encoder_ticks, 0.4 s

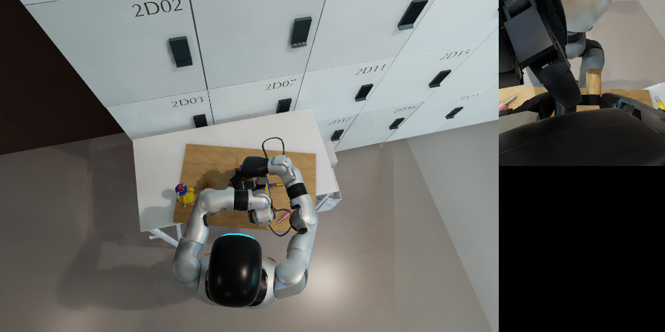R joints -69 -27 48 47 20 -45 59, 275 4 208, -68 17 -71, 4 98 20, 47, tips -29 53 137, -29 107 128, -55 42 57. L joints -99 7 -79 14 28 -76 -68, 269 -10 206, 83 52 -19, -26 8 -96, 32, tips 27 61 128, 32 103 127, 56 43 50. Camera -14 -21 1181, 36 2 -93, 8 -100 1
1258,1745,2594,2583,2278,1539,2719,47,-29,53,137,-29,107,128,-55,42,57,926,2124,1144,2209,2370,1183,1276,32,27,61,128,32,103,127,56,43,50

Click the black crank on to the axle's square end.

1258,1745,2594,2583,2278,1539,2719,0,-29,53,137,-29,108,128,-55,42,57,931,2127,1148,2206,2378,1182,1276,37,27,62,128,32,102,127,56,43,50
